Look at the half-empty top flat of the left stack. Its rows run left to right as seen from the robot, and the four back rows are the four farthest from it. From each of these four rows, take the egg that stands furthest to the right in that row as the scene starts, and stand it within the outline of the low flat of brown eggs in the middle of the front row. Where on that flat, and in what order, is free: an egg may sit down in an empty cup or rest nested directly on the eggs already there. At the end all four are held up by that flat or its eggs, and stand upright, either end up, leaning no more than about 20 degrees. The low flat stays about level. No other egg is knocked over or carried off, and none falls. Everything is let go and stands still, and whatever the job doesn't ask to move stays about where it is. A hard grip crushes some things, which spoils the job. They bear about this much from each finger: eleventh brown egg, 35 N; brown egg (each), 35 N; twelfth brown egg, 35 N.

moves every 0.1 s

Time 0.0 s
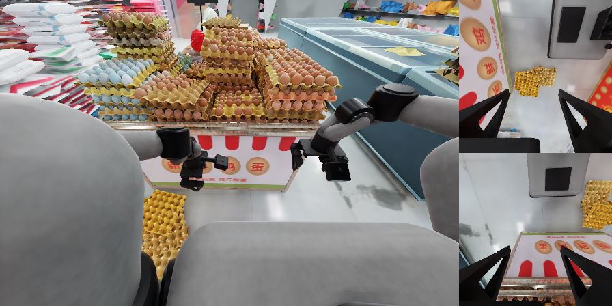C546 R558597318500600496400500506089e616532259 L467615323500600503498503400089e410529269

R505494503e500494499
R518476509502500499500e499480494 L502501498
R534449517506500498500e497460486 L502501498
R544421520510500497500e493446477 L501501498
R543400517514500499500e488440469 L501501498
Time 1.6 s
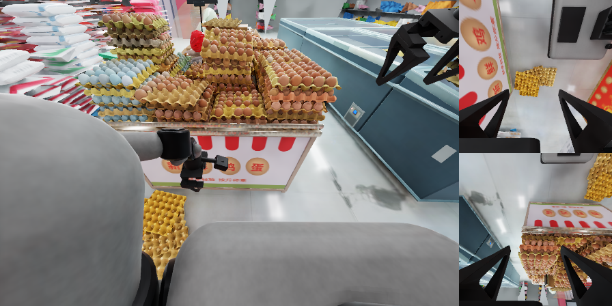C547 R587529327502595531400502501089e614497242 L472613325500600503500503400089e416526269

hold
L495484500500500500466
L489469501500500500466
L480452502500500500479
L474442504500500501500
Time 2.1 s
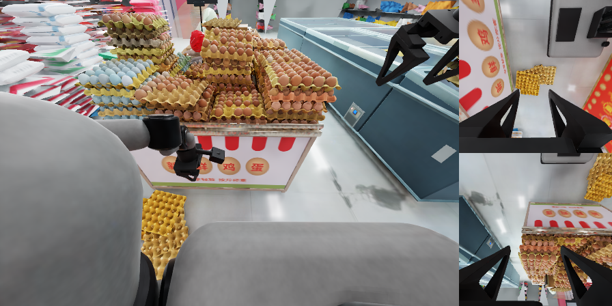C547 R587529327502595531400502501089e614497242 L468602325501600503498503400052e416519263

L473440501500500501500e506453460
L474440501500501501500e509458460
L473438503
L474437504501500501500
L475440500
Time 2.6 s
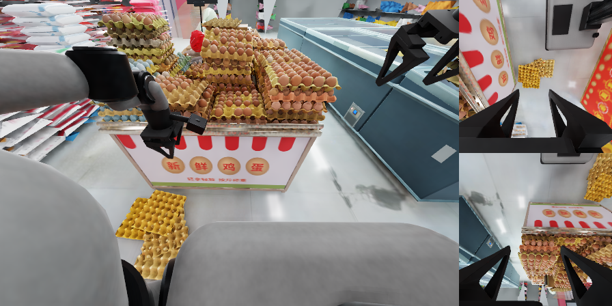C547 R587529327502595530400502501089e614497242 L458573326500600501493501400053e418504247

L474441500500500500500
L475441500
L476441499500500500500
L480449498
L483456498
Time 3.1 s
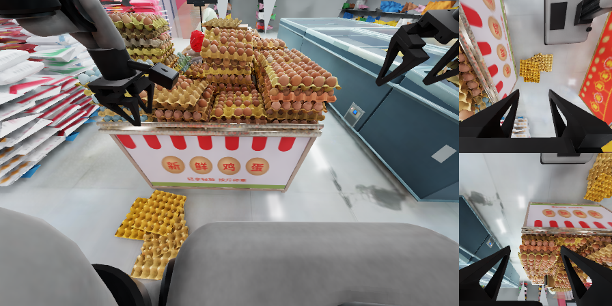C547 R586529327502595530400502501089e614497242 L447548327500600501492501400053e420499239

L491475497
L496488497
L499496496
L499497496
L499497496
L499497496
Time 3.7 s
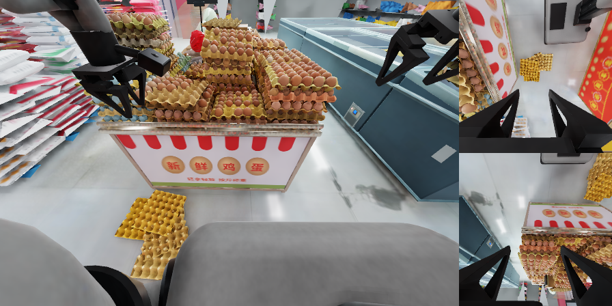C547 R586529327502595530400502501089e614497242 L446544327500600501493501400053e420498238

L499497497
L500497498
L500498499
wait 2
B505501501
B510502500
B514502499
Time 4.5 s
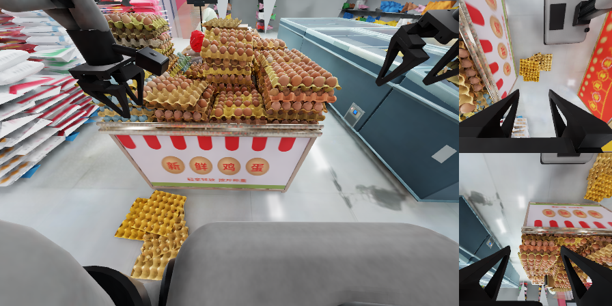C547 R586529327502595530400502501089e614497243 L445543327500600501493501400053e420498238

B518503499
B519504499
B519504499
B519504499
B519504499
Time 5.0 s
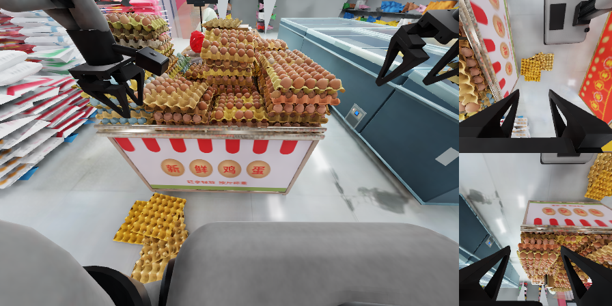C546 R581531321502595530400502502089e607499236 L440545323500600501492501400053e414500235

B519504499
B519504499
B519504499
B519504499
B519504499
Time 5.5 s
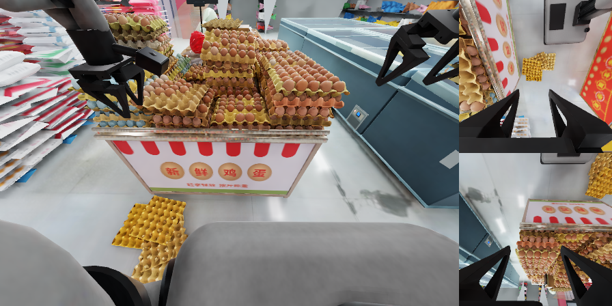C547 R586531325502595530400502502089e612499240 L445545326500600501492501400053e419500238

B519504499
B519504499
B518504499
B518504499
B518504499
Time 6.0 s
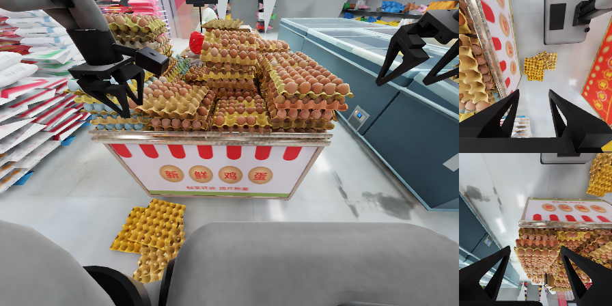C547 R586530323502595530400502503089e611497237 L445544326500600501491501400053e418499238

B519504499
B519504499
B519504499
B519504499
B519504499
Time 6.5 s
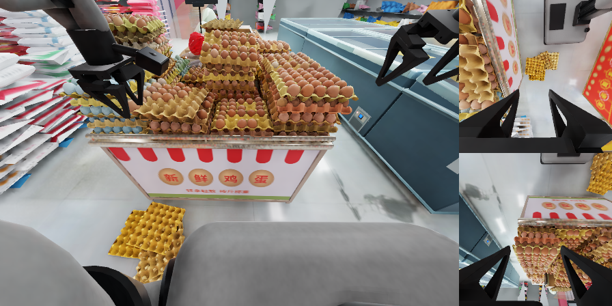C546 R587530328502595530400502500089e615498244 L446544327500600501494501400053e422499238

B519504499
B519504499
B519504499
B519504499
B519504499
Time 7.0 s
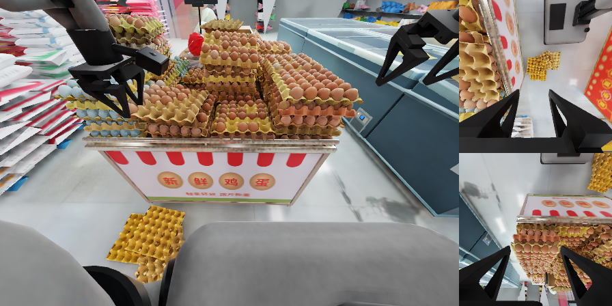C547 R585531327502595530400502501089e612499243 L444545327500600501493501400053e419500239

B519505498
B519505498
B519504498
B519504499
B519504499
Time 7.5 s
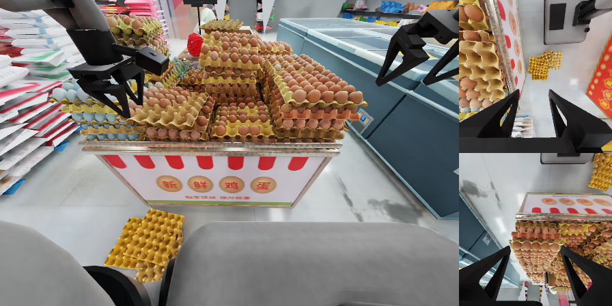C547 R585529324501595530400502500089e613497239 L444543322500600501494501400053e420498234

B519504499
B519504499
B519504499
B518504499
B518504499
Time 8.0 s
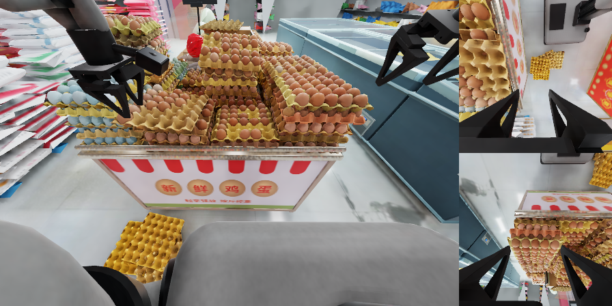C546 R587527325502595530400502501089e614495240 L446541325500600501493501400053e421496236

B518504499
B519504499
B519504498
B519504498
B519504499
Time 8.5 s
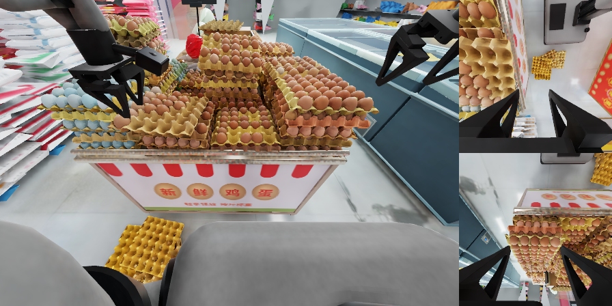C546 R585531325502595530400502502089e611499240 L443545326500600501492501400053e418500238

B519504499
B519504499
B519504499
B519504499
B519504499
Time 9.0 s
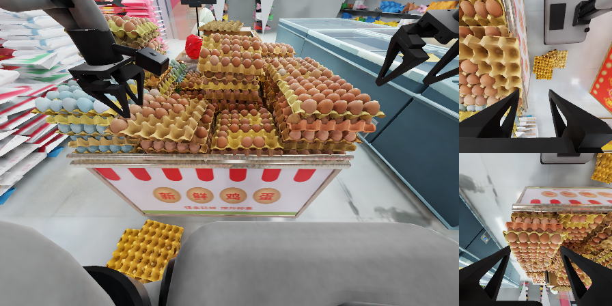C547 R586529324502595530400502501089e613497239 L445543324500600501493501400053e420498235

B519504499
B519504499
B519504499
B519504498
B519504498
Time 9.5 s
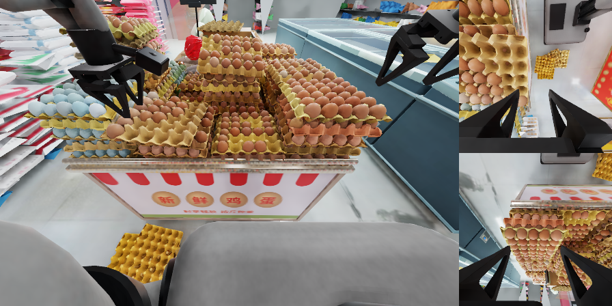C547 R586530323502595530400502501089e613498238 L445544323500600501493501400053e420499234

B519504499
B519504499
B518505499
B518505499
B518504499
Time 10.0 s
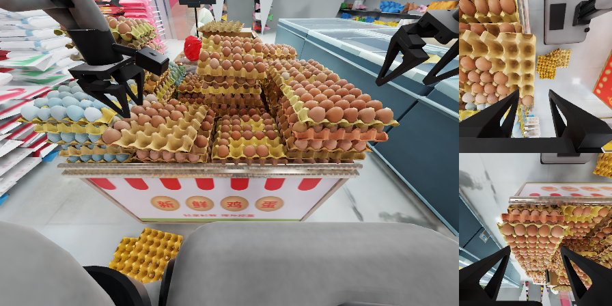C547 R585529326502595530400502502089e612497242 L444543327500600501492501400053e418498239

B519504499
B519504499
B519504499
B519504498
B519504498
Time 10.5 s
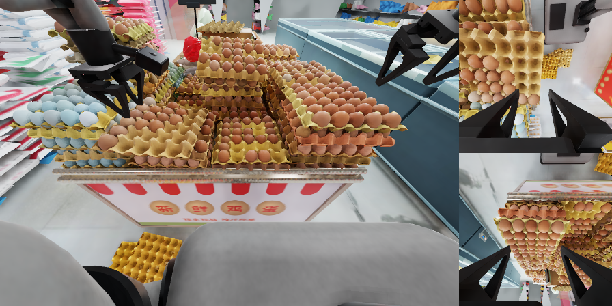C545 R586528327502595530400502501089e613496243 L444542327500600501493501400053e419497239

B519504499
B519504499
B519504499
B519504499
B519504499
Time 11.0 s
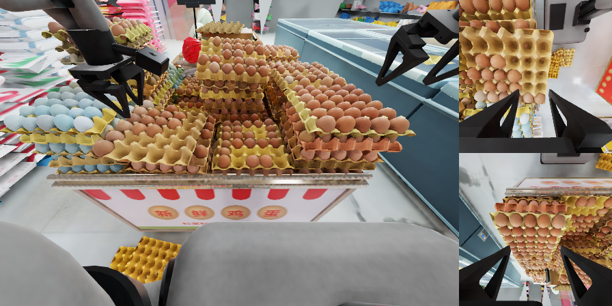C546 R587528323502595530400502500089e614496239 L445542323500600501493501400053e421497234

B519504499
B519504499
B519504499
B519504499
B519504498
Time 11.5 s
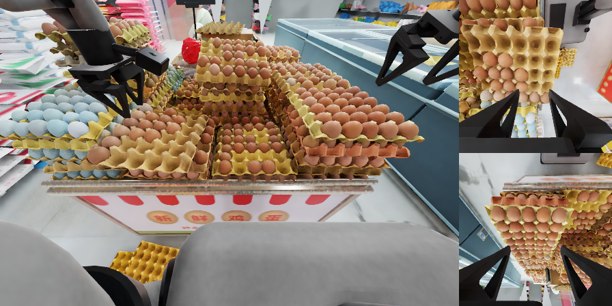C546 R586529326502595530400502502089e612497242 L445543327500600501492501400053e419498239

B519504498
B518504499
B518504499
B518504499
B519504499
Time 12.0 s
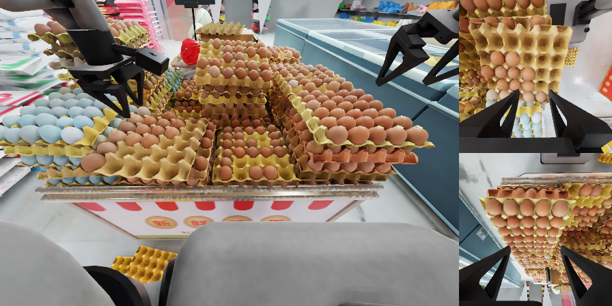C546 R585531326502595530400502501089e612499241 L444545326500600501493501400053e419500237

B519504499
B519505499
B519505499
B514504499
B509502499
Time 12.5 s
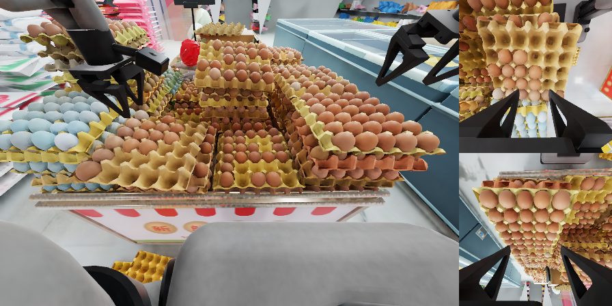C546 R590529322502595530400502502089e616496236 L448543323500600501492501400053e423498234

hold
hold
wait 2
L498510499
L496521498
L494530497
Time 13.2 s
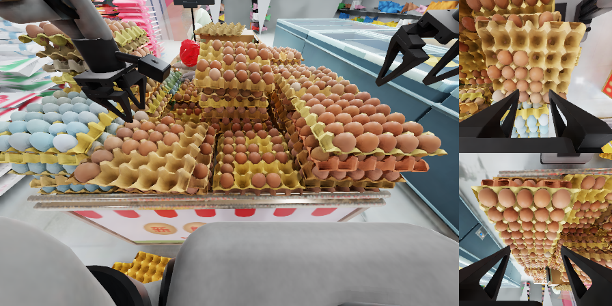C547 R582529327501595530400501500089e610496243 L440547325501600501493501400053e416498235

L492530498500500501500
L493526498
L495517498
L495514498
L495512499
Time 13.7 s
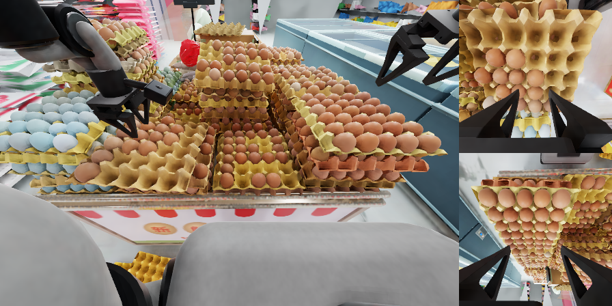C547 R582529327501595530400501500089e610496243 L438557324500600502493502400053e416499235

L495513498
L496511499
L497509499
L497508499
L497507499500501501500
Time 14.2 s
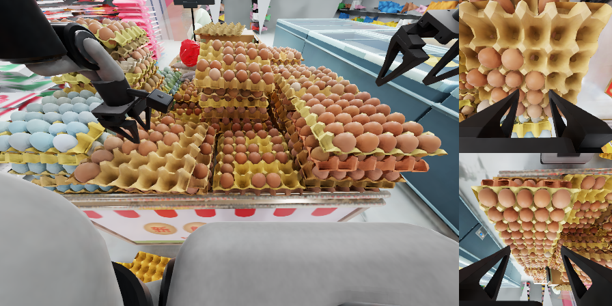C547 R582529327501595530400501500089e610496243 L438561324500600502493502400053e416500235

L496507499
L497508498
L497506498
L498504499
L497502500
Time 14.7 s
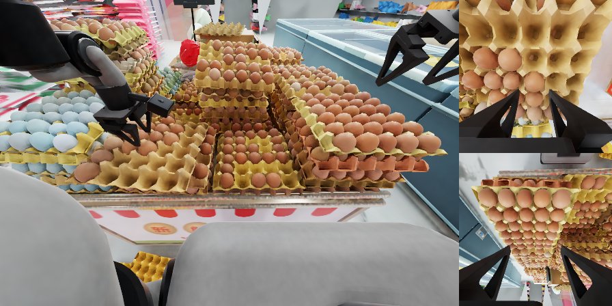C547 R582529327501595530400501500089e610496243 L437563324500600501492501400053e416500235

L497502500
L497501500
L497501500
L498501499
hold
hold
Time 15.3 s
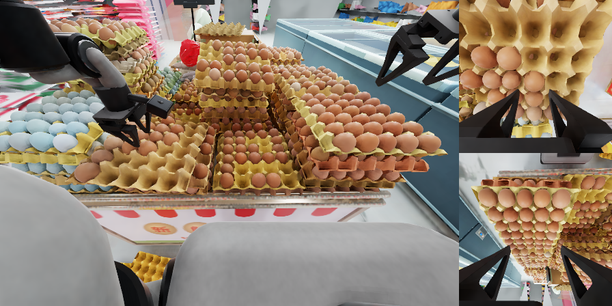C547 R582529327501595530400501500089e610496243 L437563324499600502492502400053e416500235

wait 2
L501504500
L501509500
L501513499
L501513499
L501512500
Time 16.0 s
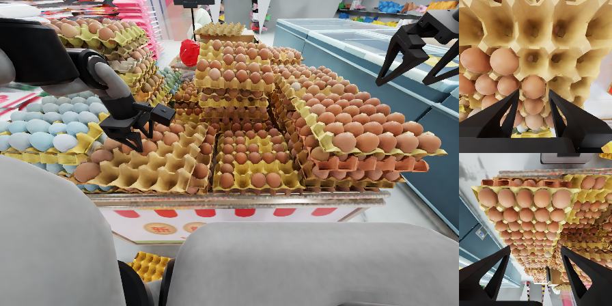C547 R582529327501595530400501500089e610496243 L437568323499600502491502400053e416500235

L500511500
L501507500
L502504500
L501501501500500500495
L501501501500500500495
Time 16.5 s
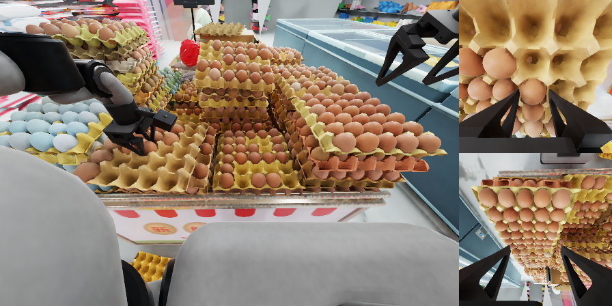C547 R582529327501595530400501500089e610496243 L437571323499600502492502400050e415501236

L501500501500500500492
L501500501499500500492
L501500500499500500492
L502499500499500500492
L502499500499500500495
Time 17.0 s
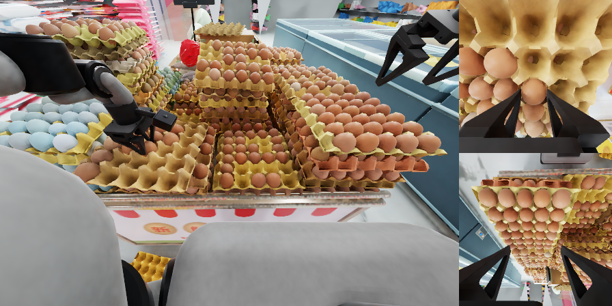C547 R582529327501595530400501500089e610496243 L436571324499600502492502400045e415501236

L501499500499499500495
L502489500500500500506
L502478500
L504461499
L508447500
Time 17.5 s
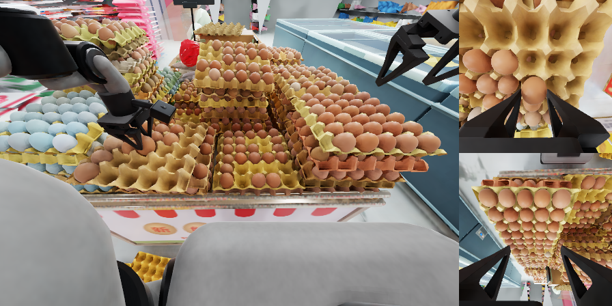C547 R582529327501595530400501500089e610496243 L438563322499600499492499400045e416500235

L519457500
L530475498503499499500
L539486495502500499500
L539491495503500500500
L538494495504500500500
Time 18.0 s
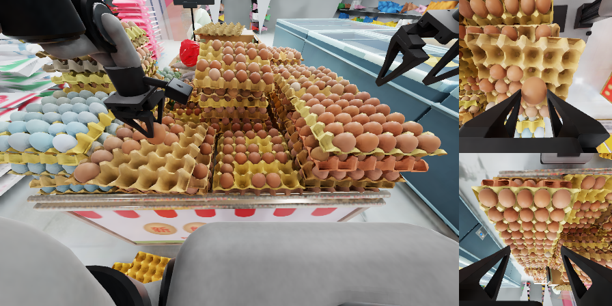C547 R582529327501595530400501500089e610496243 L452554320499600503496502400045e417498236

L540498495503501499500e507493509
L527498498e509492506
L527491501505500501500
L533490501507499501500
L541499494503501500500
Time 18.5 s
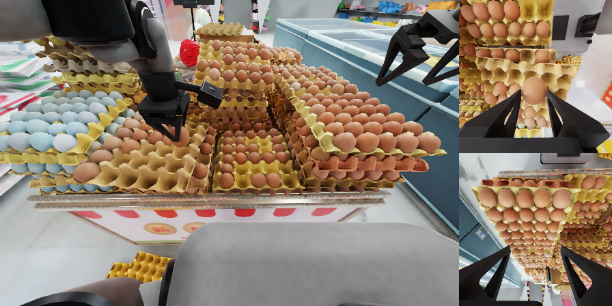C547 R582529327501595530400501500089e610496243 L467555318499600506497506400045e419496242

L528499496
L526497498503500499500e512488510
L533497497504499499500e516485514
L539496496504500501500
L527496499504501501500
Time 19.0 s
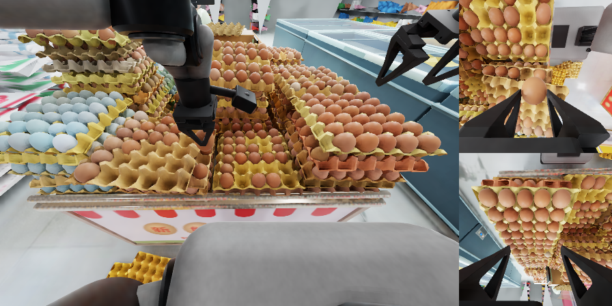C547 R582529327501595530400501500089e610496243 L482556316500600509499509400045e425491252

L527502496
L531505495503499500500e518489523
L539507494e523488529
L525504496
L520509500503500500500
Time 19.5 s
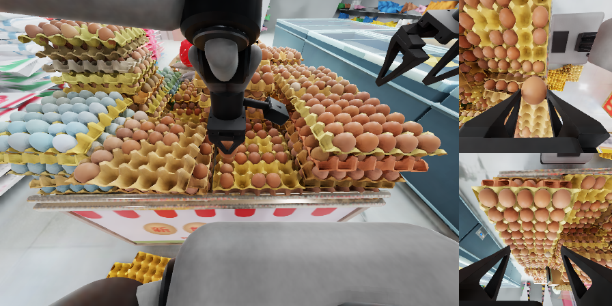C547 R581529327501595530400501500089e610496243 L495559314499599512499512401045e432488263

L522518498503498499500
L524524495501500500500e521497525
L518516496e521491510
L511510501
L508510503503501499500
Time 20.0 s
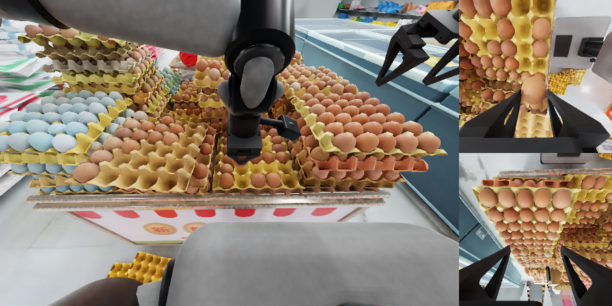C547 R582529327501595530400501500089e610496243 L503569313499599515500515401045e438488272

L504515499
L504512499e508496502
L504509500e509494499
L503504501
L504502502
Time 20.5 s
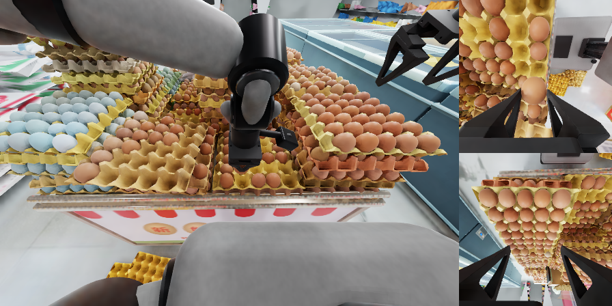C547 R582529327501595530400501500089e610496243 L503575313500599514500514401045e440489274

L502504500
L503504501
L503504500
L503504500e506495500
L502502500e505495498
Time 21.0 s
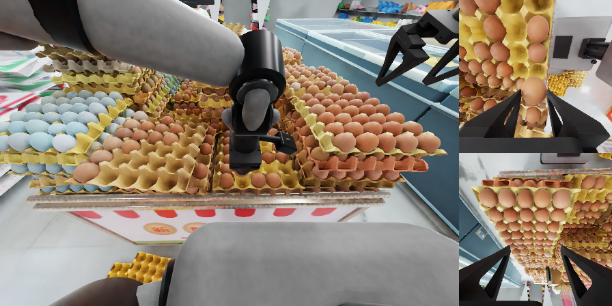C547 R582529327501595530400501500089e610496243 L504578312500599513500513401045e441489275

L502498501
L503496502
L503496502
L502496502
L502496502
L502497501
L502498501
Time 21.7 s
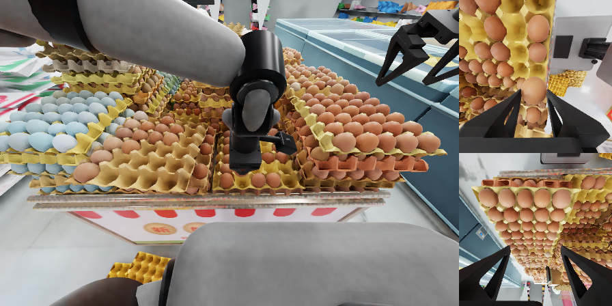C547 R582529327501595530400501500089e610496243 L504578312500599514500514401045e442489275

L501498501
hold
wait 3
L502507501
L504515502
L503526499
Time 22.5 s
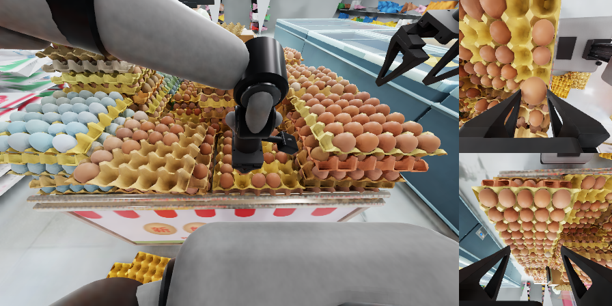C547 R582529327501595530400501500089e610496243 L505580314500599517500517401045e444490277

L501534496
L500532496
L500527496
L499519497
L499514497
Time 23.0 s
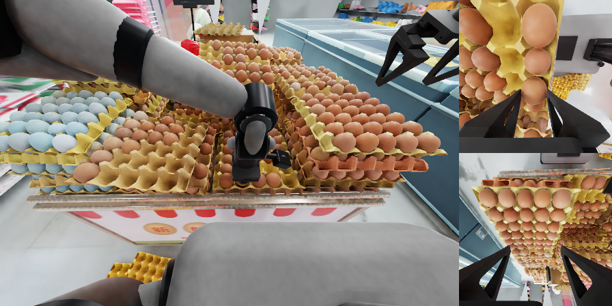C547 R581529327501595530400501500089e610496243 L505592314500599515500515401045e446495285

L500509499
L501507499
L500505499
L500505500
L500504500500499500514
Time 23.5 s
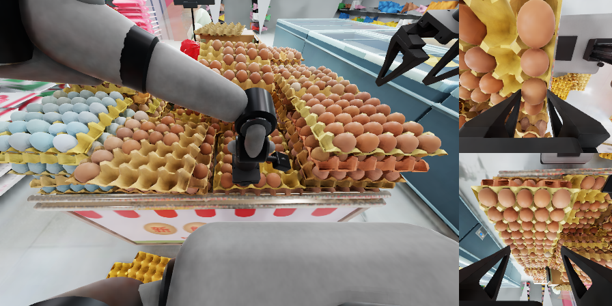C547 R582529327501595530400501500089e610496243 L506594313500599515500515401047e446496286

L500504500500499500510
L499503500500500500505
L498502498
L498501498
hold
L499487500
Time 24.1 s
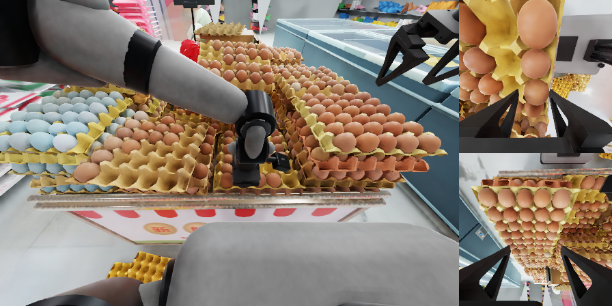C547 R582529327501595530400501500089e610496243 L506595313500599515500515401055e446496285

L499474500
L499456503501504500500
L496446505502507501500
L493452505501512501495
L491461506501516501495
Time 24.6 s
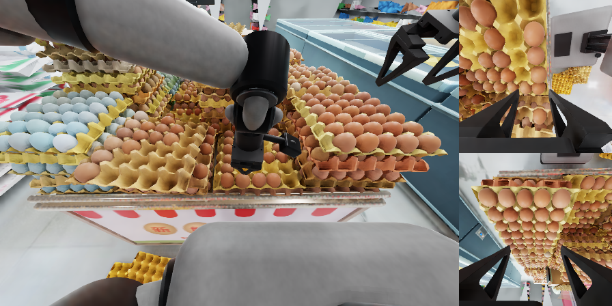C547 R582529327501595530400501500089e610496243 L506576313501599513484513402051e442488273

L488468506500517501495e486484456
L486469506501517501500e487487455
L481472508501516502500
L479474510501516501500
L475479511500516501500
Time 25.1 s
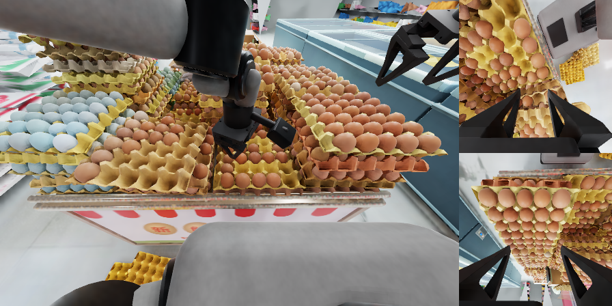C547 R582529327501595530400501500089e610496243 L499564315502599510451510413048e434485256

L473482512499517501500
L471487512499516501500
L470490512500516501500
L470495511499516501500
L470496511499516501500
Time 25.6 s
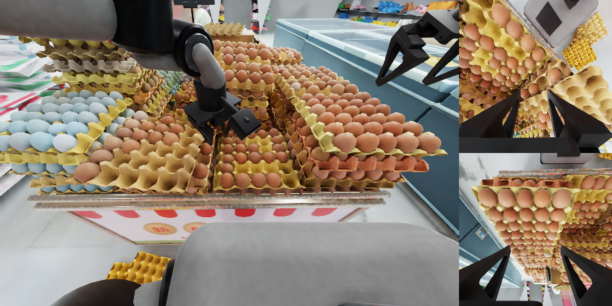C547 R582529327501595530400501500089e610496243 L487560321502600508425507434048e428489249

L470497512499517500500
L471495512499517500500
L470497512499516501500
L471497511499517502500
L471497511499517501500
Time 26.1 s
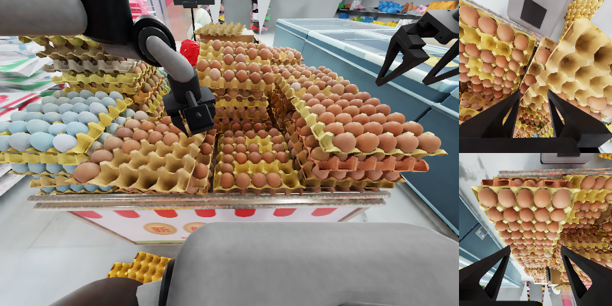C547 R582529327501595530400501500089e610496243 L473559326502600504407504463048e424493252

L471497512499517501500
L471498512499517501500
L472499511499518502500
L474501511499517502500
L477503511499514501500
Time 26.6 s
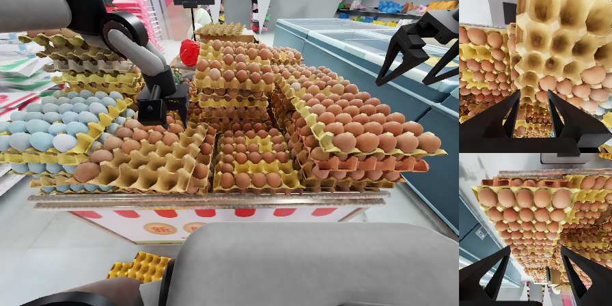C547 R582529327501595530400501500089e610496243 L458559331500600502400500492048e423496259

L481503510499510501500
L491501506499506500500
L496503504500503500500
L496506504
L496508503500502499500
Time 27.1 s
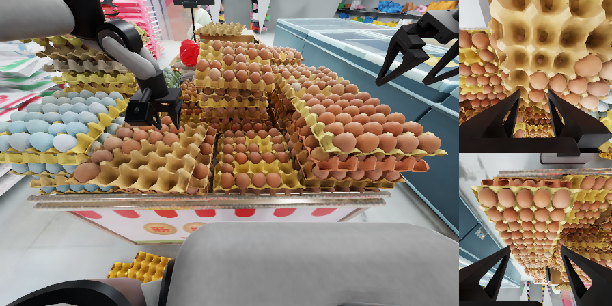C547 R582529327501595530400501500089e610496243 L453562333499600501400499500048e422498263

L496506502
L497503502
L497502502
L496501502
L496502502
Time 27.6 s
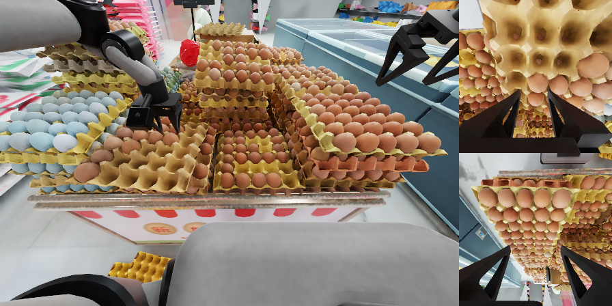C547 R582529327501595530400501500089e610496243 L452565334500600500400500502048e422500264

L495502501
L496500501
L496498501
L497496501
L497496501
L498496500
L498497500
